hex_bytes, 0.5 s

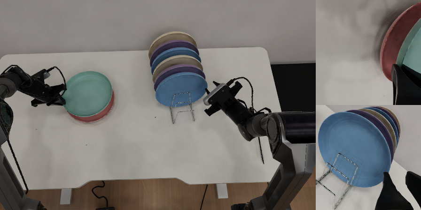R 183 820 429, -37 45 81, 73 -41 55, 30. L -375 919 423, 36 93 7, 88 -36 30, 3. Camera 994, -1 91 41, 100 1 0

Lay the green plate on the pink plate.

800800800800800800B3480177F96187D80F84DFFF
